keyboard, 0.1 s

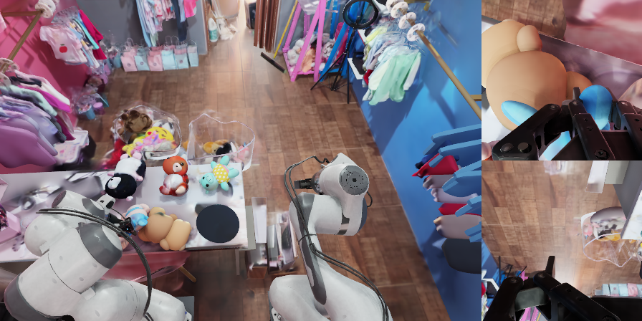R 249 859 498, -3 88 48, -100 0 -7, 88. L -468 1151 422, 41 91 -2, -87 38 -32, 27. Camera 1270, 0 82 57, 100 0 0

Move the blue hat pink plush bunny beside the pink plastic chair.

L> r5 x27
